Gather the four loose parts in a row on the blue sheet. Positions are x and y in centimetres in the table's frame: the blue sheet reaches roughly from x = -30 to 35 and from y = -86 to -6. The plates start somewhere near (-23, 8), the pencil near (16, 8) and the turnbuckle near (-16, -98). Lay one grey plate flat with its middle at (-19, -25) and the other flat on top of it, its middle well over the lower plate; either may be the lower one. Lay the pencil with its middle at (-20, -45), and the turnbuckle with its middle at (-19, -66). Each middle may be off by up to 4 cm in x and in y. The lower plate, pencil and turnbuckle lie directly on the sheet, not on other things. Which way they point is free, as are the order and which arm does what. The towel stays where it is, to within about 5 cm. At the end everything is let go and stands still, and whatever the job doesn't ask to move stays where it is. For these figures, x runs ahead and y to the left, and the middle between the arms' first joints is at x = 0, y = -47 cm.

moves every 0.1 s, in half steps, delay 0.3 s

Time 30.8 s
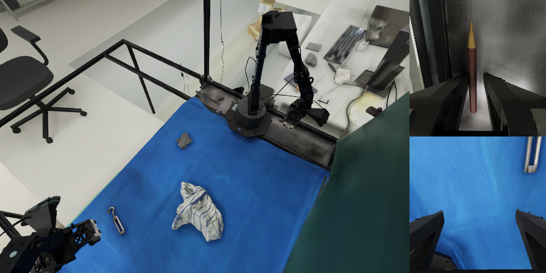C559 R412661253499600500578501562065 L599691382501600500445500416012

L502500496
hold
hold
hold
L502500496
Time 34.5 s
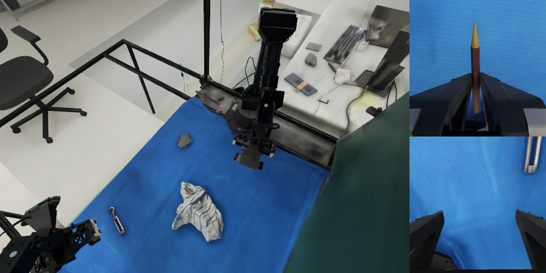C559 R412661253499600500578501562065 L542673334499600501410499544005

L340494470497544502496
L341494475497538502496
L341492475497534502496
L339492476498528501496
L339492476498526501496
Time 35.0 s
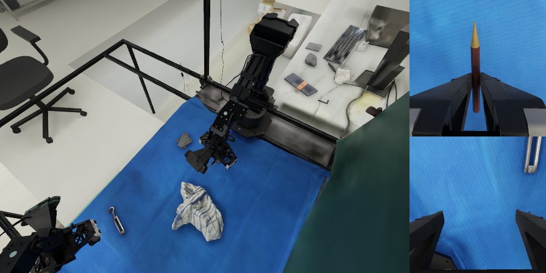C559 R412661253499600500578501562065 L509674327500600501434499575005

L337490477498522504496
L338490478498518504496
L340490477498514504496
L341492479498514504496
L376514484496510505496
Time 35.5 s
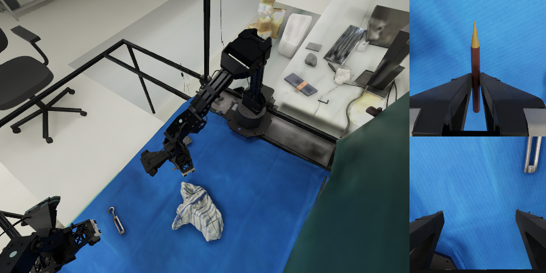C559 R412661253499600500578501562065 L475674322501600502450499587005

L410534491496508505496
L449544493496504505496
L471544496496502505496
L481524496496500505496
L486508497496500505496
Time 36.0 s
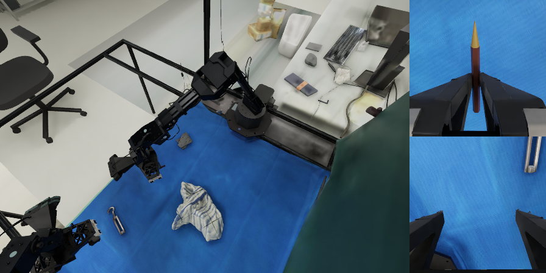C559 R412661253499600500578501562065 L450682320502600502457499590005

L489494498496500505496
L490488499
L493484500
L493486500
L494484502
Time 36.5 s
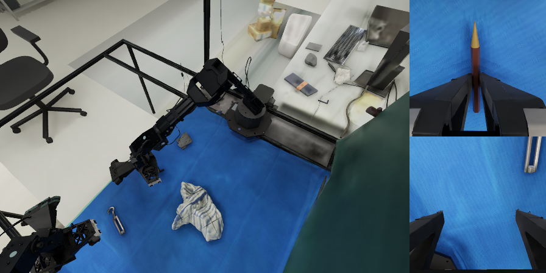C559 R412661253499600500578501562065 L448689319501600502457499590005

L494486502
L494486502
L496486501
L497488499
L496486498
L498490497
L497494499
hold
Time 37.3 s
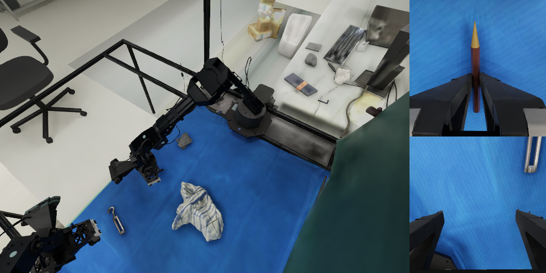C559 R412661253499600500578501562065 L448688319500600501457499590005

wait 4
L499502498
L499506498
L499504498
L499506498
L500508500
L500508500
L502508499500500500522
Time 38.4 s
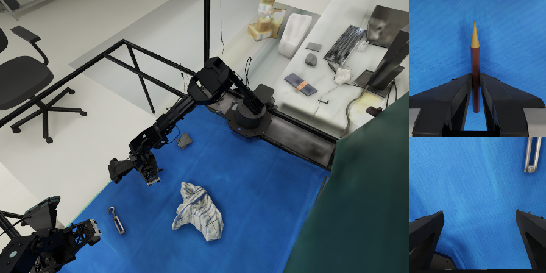C559 R412661253499600500578501562065 L448688319499600500457499590005

L501508502500500500522
L501506502502502499516
L504506502
L504508502
L502506499
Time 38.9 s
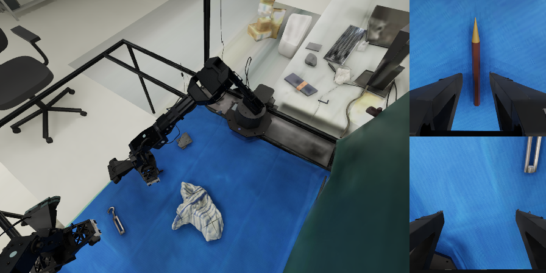C559 R412661253499600500578501562065 L447688319498600500457499590025

L502506499
L501492502
L503478501
L508438504500500500506
L510398508498500501506
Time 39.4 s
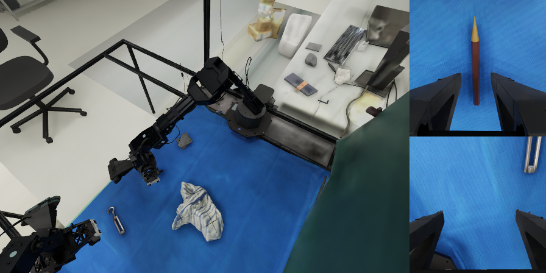C559 R412661253499600500578501562065 L447688319499600500458499591026

L528380524498500504521
L547384538496500505518
L557414546498500504523
L553436544498500501514
L539460536500500500512
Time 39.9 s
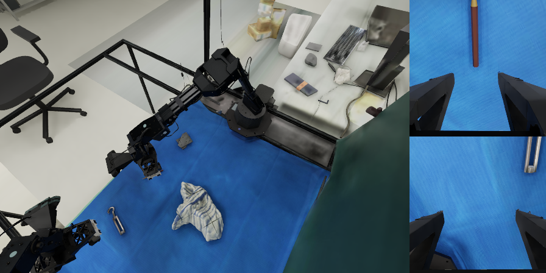C559 R412661253499600500578501562065 L452674322500600501458499591043

L527474525500498500506
L514486514
L507494507
L502496506
L502496503
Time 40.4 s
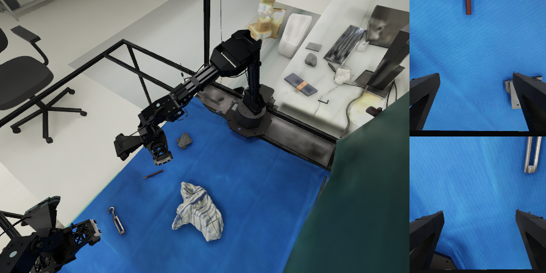C559 R412661253499600500578501562065 L461662329499600500458499591066

hold
hold
hold
hold
hold
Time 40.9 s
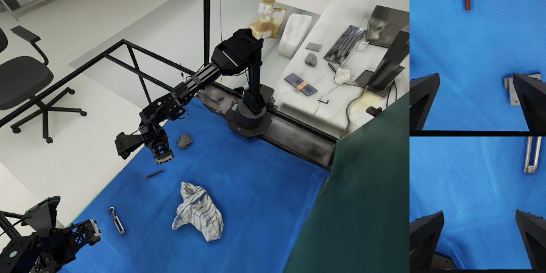C559 R412661253499600500578501562065 L461662329499600500457499590066

hold
hold
hold
hold
hold
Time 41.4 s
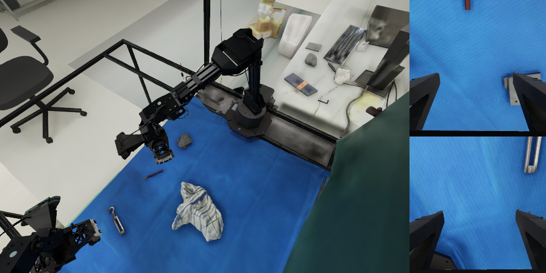C559 R412661253499600500578501562065 L461662329499600500457499590066

hold
hold
hold
hold
hold
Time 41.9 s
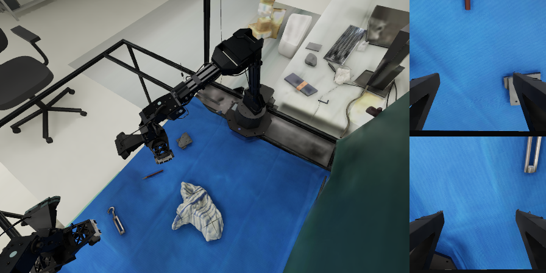C559 R412661253499600500578501562065 L461662329499600500457499590066

done
